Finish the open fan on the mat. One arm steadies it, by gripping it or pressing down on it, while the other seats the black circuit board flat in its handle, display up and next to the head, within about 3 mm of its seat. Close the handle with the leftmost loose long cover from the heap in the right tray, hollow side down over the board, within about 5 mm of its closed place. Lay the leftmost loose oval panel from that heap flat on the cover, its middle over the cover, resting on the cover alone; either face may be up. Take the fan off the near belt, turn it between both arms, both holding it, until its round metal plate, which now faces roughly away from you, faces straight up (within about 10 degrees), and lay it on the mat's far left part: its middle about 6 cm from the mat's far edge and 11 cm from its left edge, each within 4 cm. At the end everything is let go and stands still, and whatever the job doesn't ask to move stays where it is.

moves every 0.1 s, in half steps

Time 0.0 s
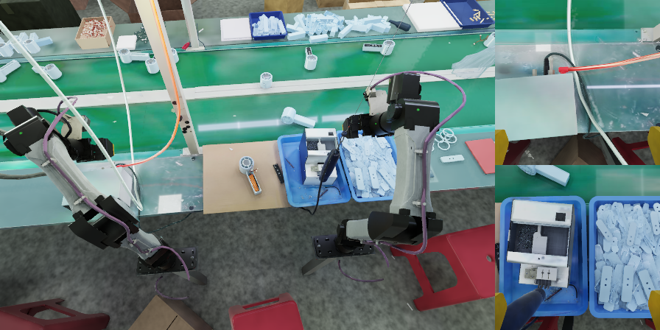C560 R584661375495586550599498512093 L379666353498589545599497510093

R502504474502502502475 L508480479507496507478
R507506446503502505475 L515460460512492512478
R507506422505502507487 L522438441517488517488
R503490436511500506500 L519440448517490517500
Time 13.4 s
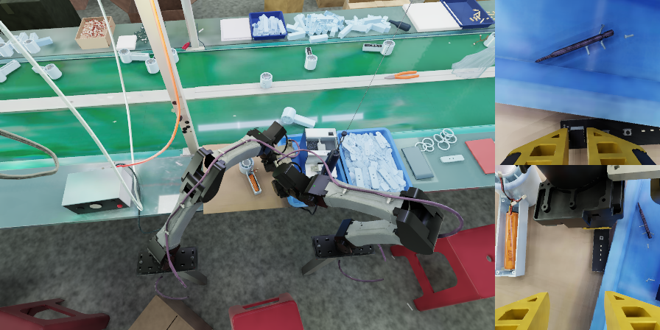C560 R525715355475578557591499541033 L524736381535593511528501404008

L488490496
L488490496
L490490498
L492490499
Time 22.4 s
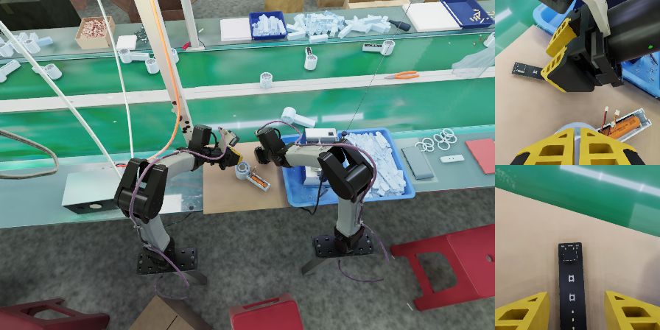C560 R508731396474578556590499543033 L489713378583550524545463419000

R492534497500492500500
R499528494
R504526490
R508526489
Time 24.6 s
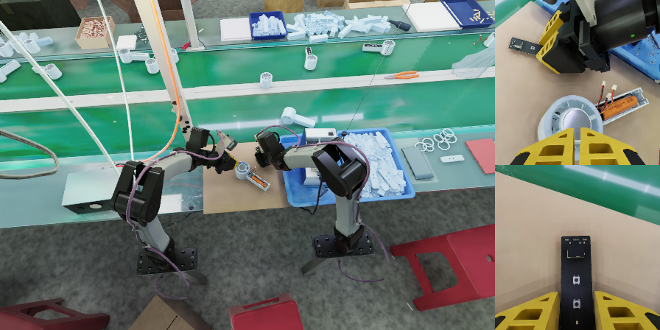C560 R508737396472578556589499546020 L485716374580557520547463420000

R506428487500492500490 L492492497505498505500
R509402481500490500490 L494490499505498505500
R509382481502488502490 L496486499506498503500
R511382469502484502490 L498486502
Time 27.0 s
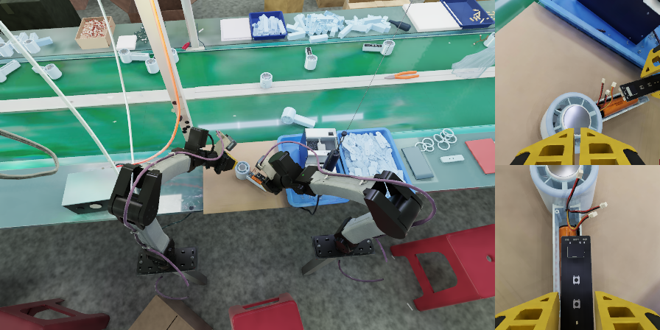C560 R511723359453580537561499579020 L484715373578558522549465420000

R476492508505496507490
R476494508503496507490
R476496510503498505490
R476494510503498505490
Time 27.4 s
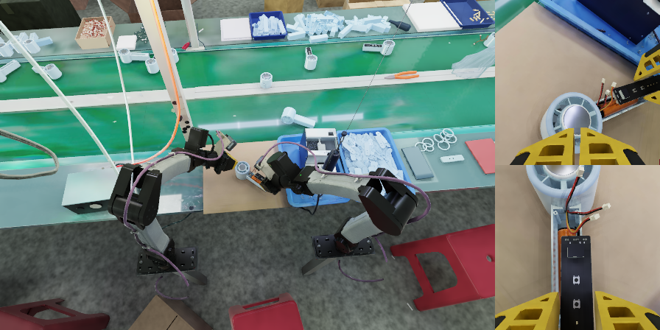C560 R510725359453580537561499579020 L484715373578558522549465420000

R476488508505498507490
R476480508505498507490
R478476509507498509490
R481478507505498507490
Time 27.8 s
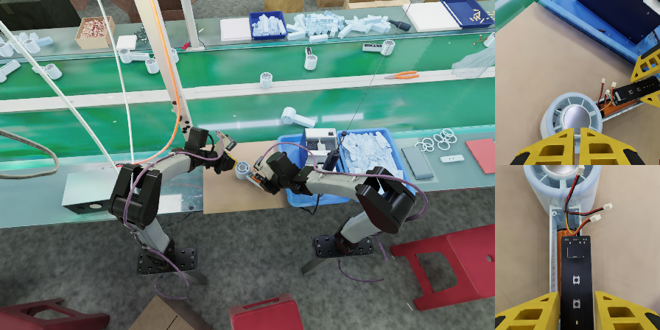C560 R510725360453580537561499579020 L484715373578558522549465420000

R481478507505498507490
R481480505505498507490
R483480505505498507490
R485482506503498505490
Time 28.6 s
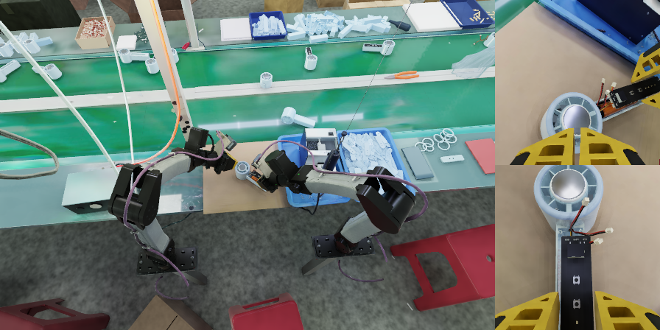C560 R507723361450578539560499580020 L484715373578558522549465420000

R503502496
R503502496
hold
R503502496
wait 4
L512512502
L524524502
L532534503
L534540506
L529544511
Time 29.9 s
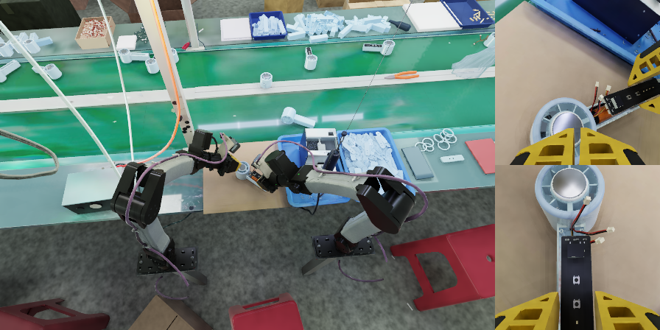C560 R507723361450578538560499580020 L488717372579557521547465419000

R498504502 L516538513500494502500
R491508503 L510534514502494502500
R487510504 L504532511502494502500
R485514508 L503534509
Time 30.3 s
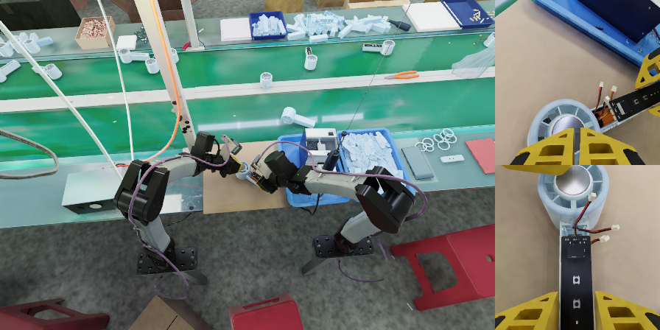C560 R507724360451579537559499581020 L489720372579557521547465419000

R482514511 L501534506
R477510516501500504490 L501534506
R479500517503500507490 L501528506
R479494517505500507490 L503524509
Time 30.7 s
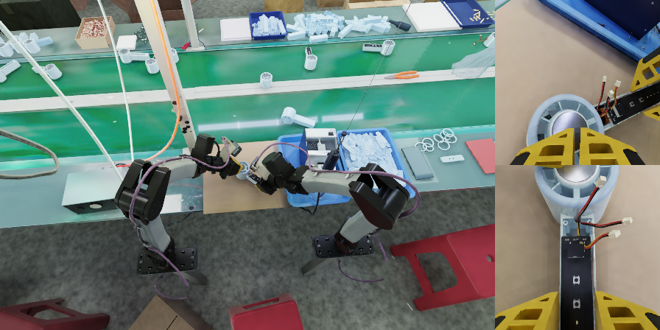C560 R506727360452580535559499581020 L489721372579557522547465419000

R481490515507502507490 L503522509
R483490515507502507490 L503524509
R483492515505502507490 L503524509
R485492516505502507490 L503522507
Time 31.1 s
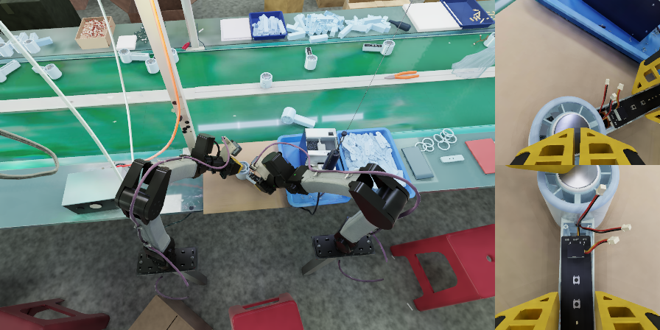C560 R505726360451580536559499581020 L489721373580556523547466419000

R487494514505502505490 L501522504497496506500
R492496511 L498522500495498505500
R495496507 L496522497493498505500
R499498504 L495522495491498505500
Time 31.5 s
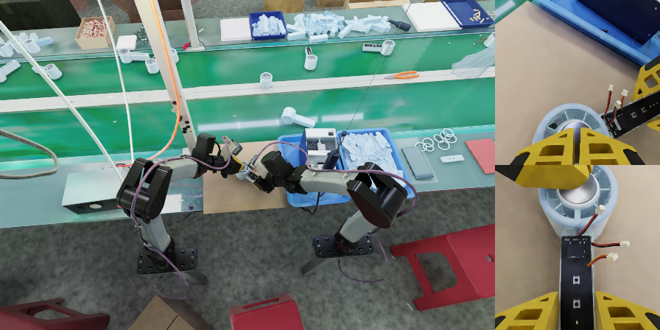C560 R504726361450578537559499581020 L490721374580555524547468418000

L495522493491498507500
L495522493491498507500
R504502501 L493520491491498507500
L493520491491498507500
L493520491491498507500
L495520491491498507500
L495518493491498505500
L495518493491498505500
L495518493491498505500
L495518491491498505500
L495518493491498505500
L495518493491498505500
L495518491491498505500
L495518491491498505500
L495518491491498505500
R500506500498504500490 L495518491491498505500
R498510500498508500490 L495518491491498505500
R496510499498508500490 L495518491491498505500
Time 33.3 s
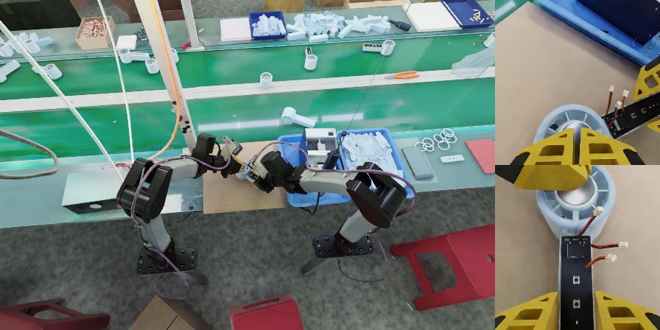C560 R504726362450578538560499580020 L490721374580555525547468418000

R496508499 L495518491491498505500
R497502504 L495518491491498505500
R497498504 L495518491491498505500
R497498504 L495520491491498505500
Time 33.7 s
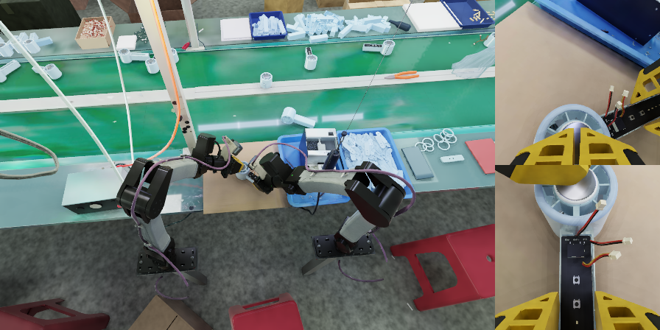C560 R504727361452579539561499579020 L490721374580555525547468418000

R497498504 L495518491491498505500
R497498504 L495520491491498505500
R497498504 L495520491491498505500
R498498502 L495520491491500505500
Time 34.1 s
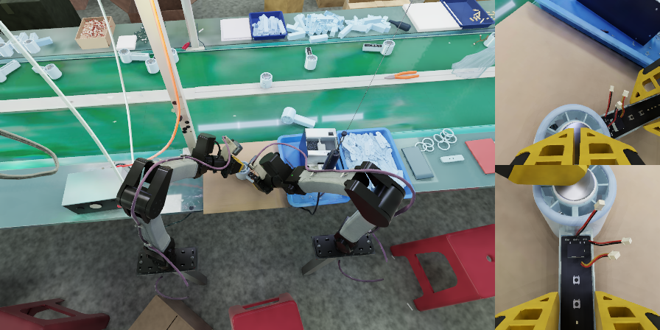C560 R504727361452578539562499579020 L490721374580555525547468418000

L495520491491500505500
L495520491491500505500
L495518491491498505500
L495518491491498505500
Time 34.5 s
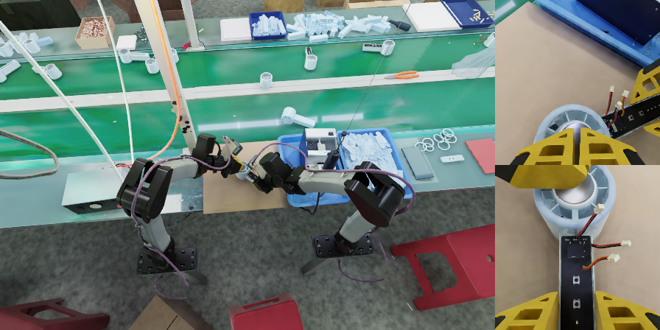C560 R503726362451578539562499579020 L490721374580555525547468418000

L495518491491500505500
R500500500500500500514 L495518491491500505500
R500500500500500500509 L495518491491500505500
R500500500500500500506 L495518491491498505500
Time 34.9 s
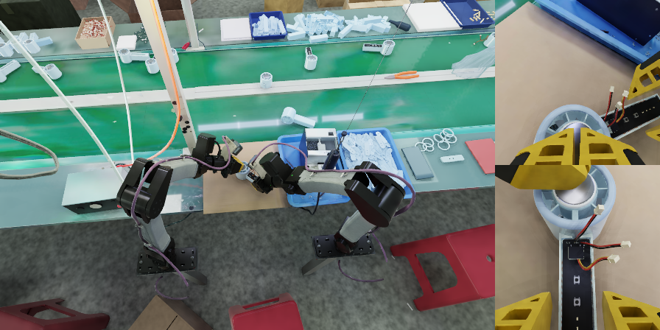C560 R503726362451578539562499579030 L490721374580555525547468418000

L495518491491498505500
L495518491491500505500
L495518491491500505500
L495518491491500505500
L495518491491500505500
L495518491491498505500
L495518491491498505500
L495518491491500505500
L495518491491500505500
L495518491491500505500
L495518491491500505500
L495518491491500505500
L495518491491498505500
L495518491491498505500
L495518491491500505500
L495518491491500505500
L495518491491500505500
R500496500 L493518491491500505500
R500492500 L495518491491500505500
R500488500 L495518491491498505500
R500484500 L493518491491498505500
R505472497 L493518491491500505500
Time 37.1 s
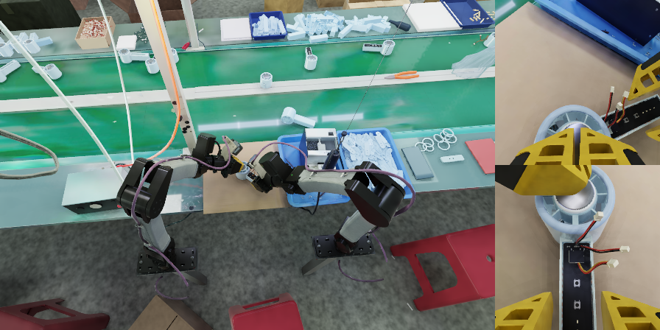C560 R503726362451577539562500579029 L490721374580555525547468418000

R510462491 L495518491491500505500
R529450472496500499500 L495514491491500505500
R544436455 L497512493491498505500
R556432443494502499500 L497508495491498505500
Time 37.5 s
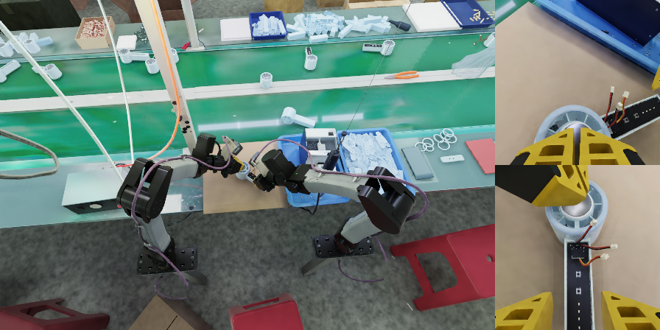C560 R505717360449576540562500578029 L490721374580555525548468418000

R567450428490504496505 L499504496491500505500
R576476420485506491505 L498502498491500505500
R583492415482506489500 L498498498493500505500
R570508435484506487500 L498498498493500505500
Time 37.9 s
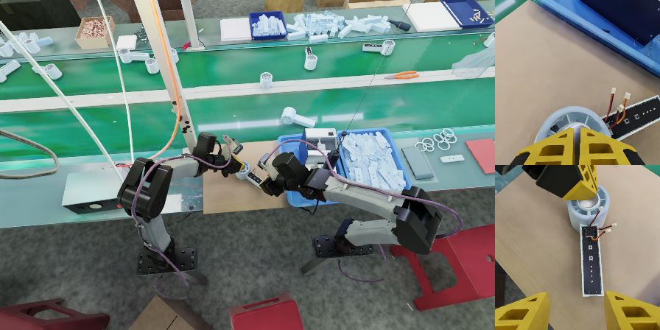C560 R511707351446574540563504578033 L490721375579556524548467419000

R571506437484506487505 L498496498495500503500
R576504434484506487505 L498494498
R584496425486506489500 L498492498
R571500441487506492500 L498492498
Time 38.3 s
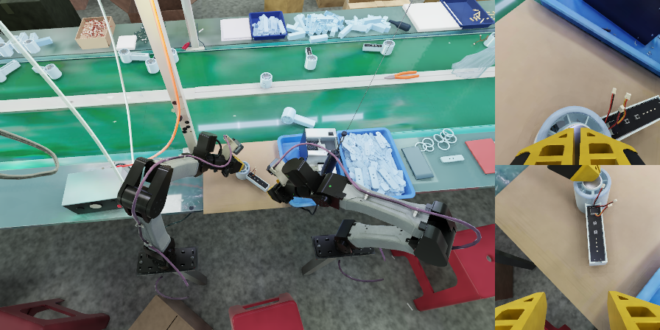C560 R518701343446575539564507576037 L490722375579557524549467419000

R574506444488506490500 L498488498
R581512441486508487500 L498486498
R591504432486508489500 L498484498
R576508448487506492500 L497484495
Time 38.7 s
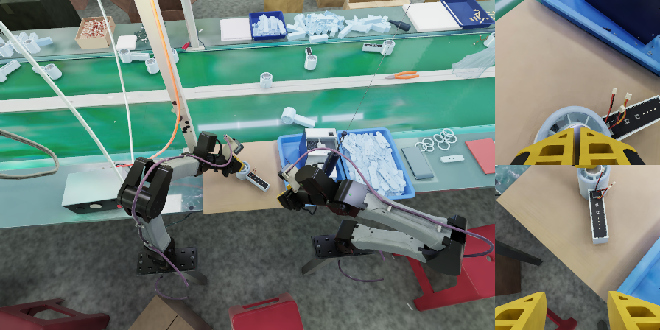C560 R526697335445574538565511575037 L490722375578558524549466419000

R581510455488508490500 L488478486
R586510458488510490500 L478472474
R599500452489510492500 L468466462
R579500463491508494500 L472466463
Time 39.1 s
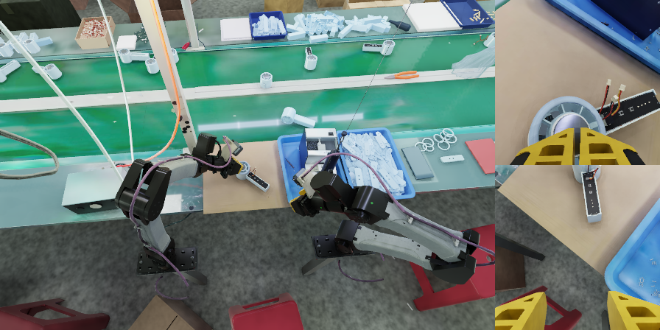C560 R536695330445575537568514572037 L489722371577559522550465421000

R584500474493514491500 L470460462
R590500483493520491500 L467454468505502497500
R606496485495526491500 L461448465507502495500
R586498486497520493500 L471446477511502494500
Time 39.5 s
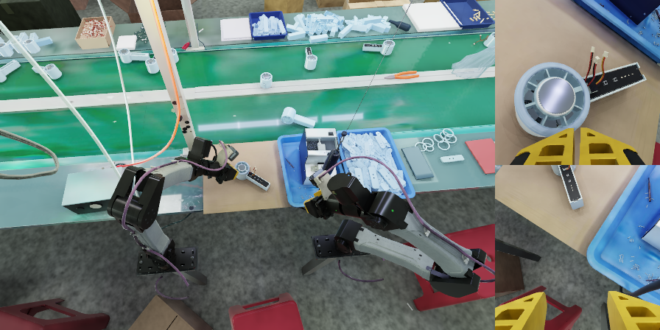C560 R547693329450575544576514563037 L485722365575563520552462423000

R583504490500520490500 L468438474513504492500
R584516496499524484500 L463430465516504490500
R570516496498520488500 L468434472516506490500
R560518494500516488500 L469430466516506489500
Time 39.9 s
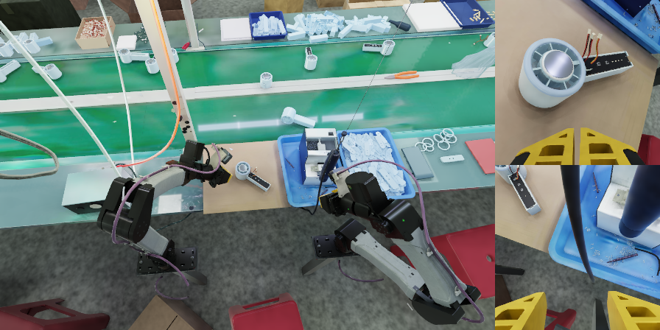C560 R559693333463576554588510546037 L480719361574564521553463424000

R551524496500514488500 L468430460516508489500
R559534512500524488500 L474438463514508488500
R559546520498526488500 L488442478514510488500
R533546510496508489500 L500452490514510488500
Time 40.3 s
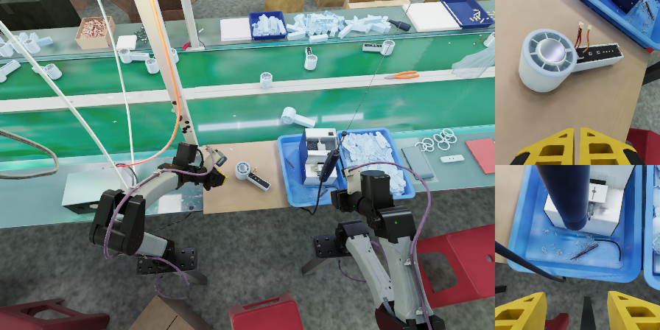C560 R572697337484578561598503522038 L475715357574564522553464424000

R525542518499500494500 L503458494512508488500
R527536533505500495500 L503456496514508486500
R541540545505510497500 L502456498514508486500
R538542551503504496500 L502460498512506488500
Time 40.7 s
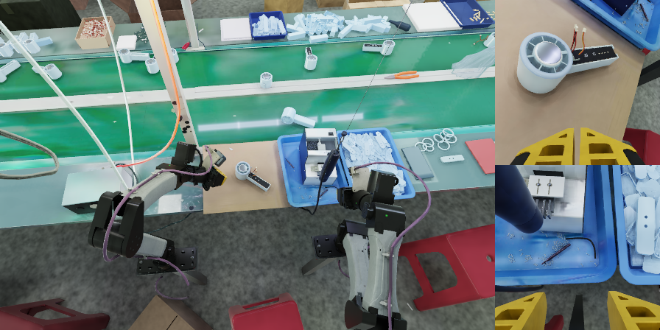C560 R580702341495579561600500509037 L475713356576561522551465422000

R539538559504500499500 L504470499510506491500
R546538563506502499500 L504484499505504495500
R529524547508496499500 L502494500
R530522548510494500500
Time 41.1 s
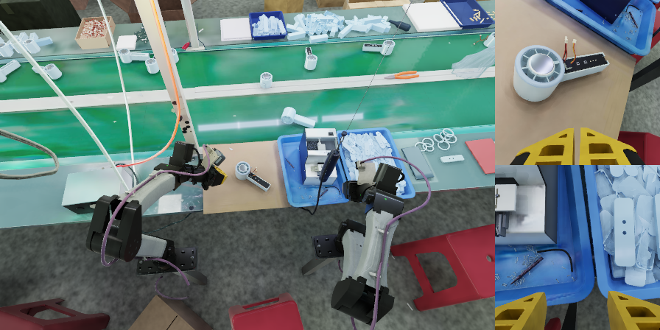C560 R588708348500580559600499502038 L476710356578558522548465420000

R536522551512496500500
R546534552508500503500
R531528542508496503500
R526520539510494502500
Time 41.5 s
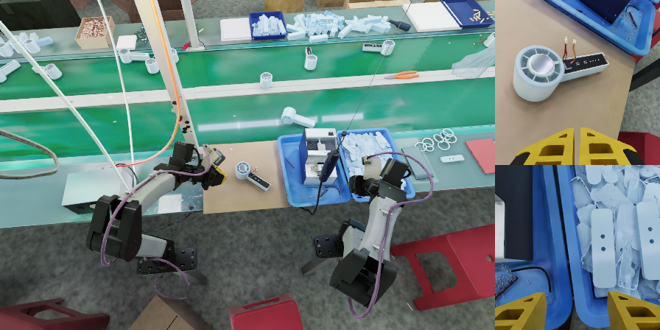C560 R596713355502581558600500497038 L476710356578558522548465420000

R523514534512494500500
R521516530512494502500
R516516523510494502500
R509518518508494503500
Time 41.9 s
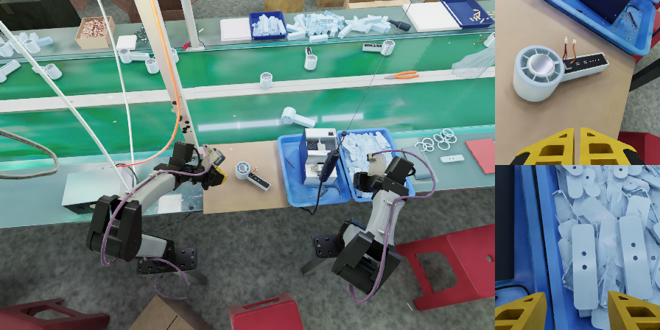C560 R601714359504580560600499495038 L476710356578558522548465420000

R504514513508492503500
R502512511508494503500
R501514508506494503500
R499516508505494505500
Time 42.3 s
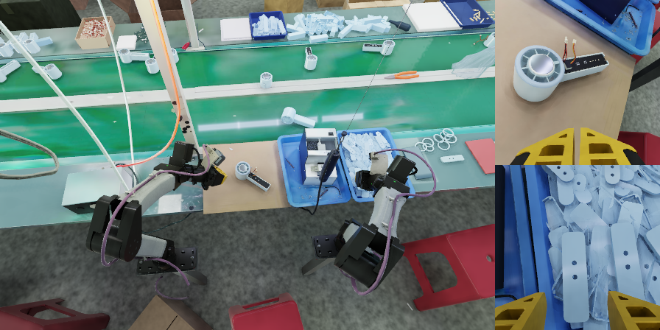C560 R603715362505579562600498494038 L476710356578558522548465420000

R499516508503494505500
R495514503503494505500
R490512500503492505500
R488508498503492505500
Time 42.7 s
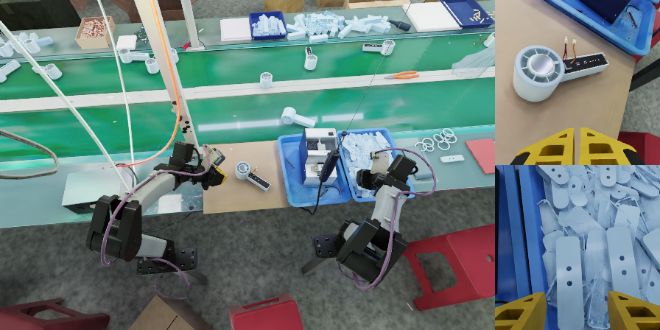C560 R605716363505578562600498493038 L476710356578558522548465420000

R487510496503492505500
R487510496503492505500
R487510496503492505500
R487508496501492504500
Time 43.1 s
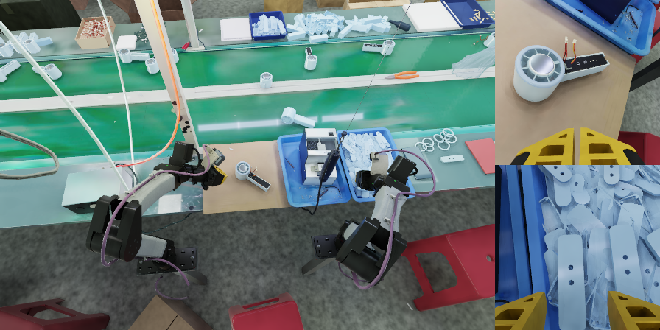C560 R604717362503578562600500495038 L476710356578558522548465420000

R490502498502494502500
R494500499
hold
hold
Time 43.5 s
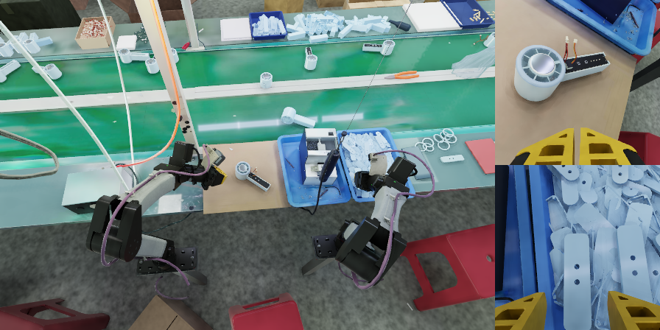C560 R603718362501578563600501497038 L476710356578558522548465420000

hold
hold
R501514506496502499500
R502530512490502500500
R503546519486502502500
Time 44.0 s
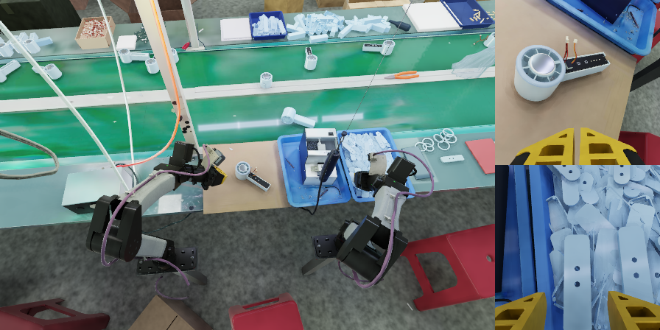C560 R603719363500579562600501499038 L476710356578558522548465420000

R505556521482504499500
R508548513486506498500
R512534510493508495500
R513524506497510495500
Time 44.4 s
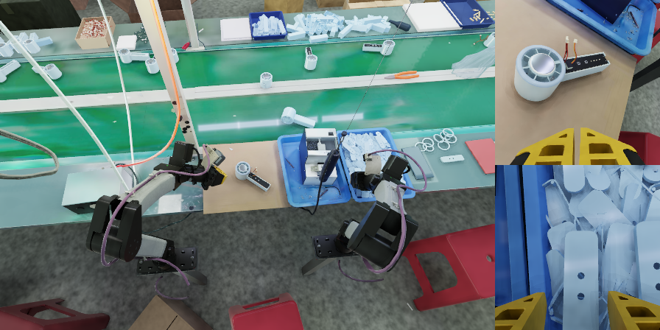C560 R602726365498582557600502500038 L476710356578558522548465420000

R512524504496508497500
R508520501496508497500
R508518501494506497500
R508514501494506497500
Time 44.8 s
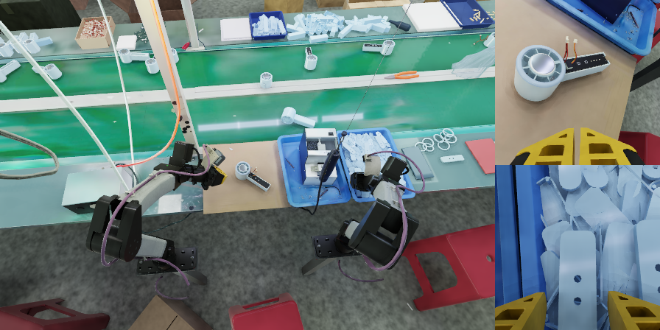C560 R603727365500581558600501499038 L476710356578558522548465420000

R506512501494506499500
R506512499494506499500
R504510499494506499500
R504510499494506499500
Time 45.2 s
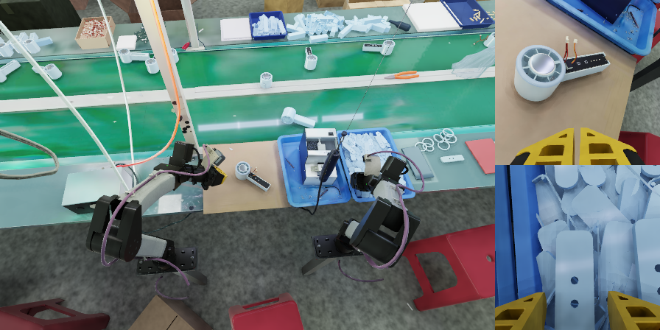C560 R603728365500582557600501498038 L476710356578558522548465420000

R502506498
R502502498498504500479
R502500498500502500479
R500500498500500500489
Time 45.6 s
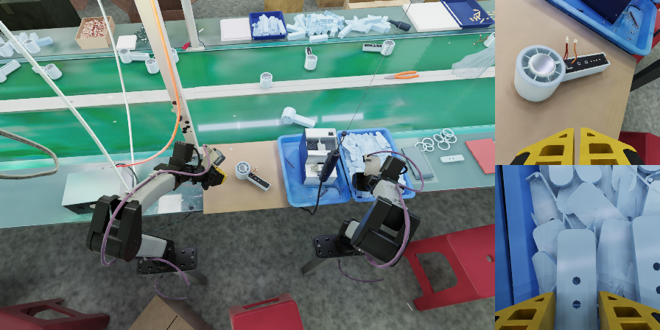C560 R604729365502583556600500496025 L476710356578558522548465420000

R500500498500500500492
R500500500500500500492
R500500498500500500492
R500496500
R498492498
R500488500
R500484500
R498458489
R499432480
R501434482
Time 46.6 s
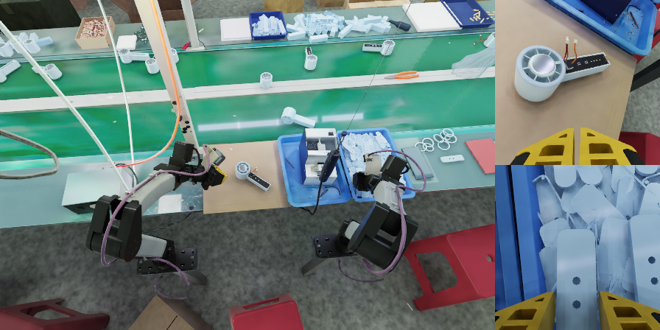C560 R603724364503582557600500496025 L476710356578558522548466420000

R500452488
R494482487495496503490
R493490491495496503490
R499486496
